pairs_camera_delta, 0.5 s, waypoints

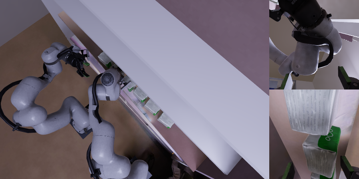R -117 -132 1237, 7 -24 97, -68 70 22, 88. L -283 -112 1068, 76 54 -37, 18 -71 -68, 88. Camera 1237, 0 -28 -96

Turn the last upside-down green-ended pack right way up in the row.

R: position x=-29 y=+9 z=-42 rotation rx=-0.4 ry=+2.5 rz=+0.9 | L: position x=+0 y=+0 z=+0 rotation rx=+0.0 ry=+0.0 rz=-0.1
